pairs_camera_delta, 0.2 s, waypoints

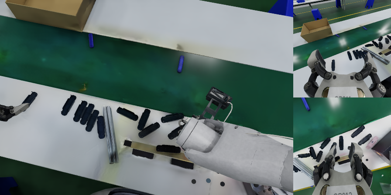R 198 83 866, 28 -10 95, 83 52 -19, 40. L -397 -21 794, 57 -62 54, 81 55 -22, 126. Camera 975, 0 -38 -92

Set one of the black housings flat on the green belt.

R: position x=-19 y=+3 z=+18 rotation rx=-3.9 ry=+0.5 rz=+8.0 grip=-1
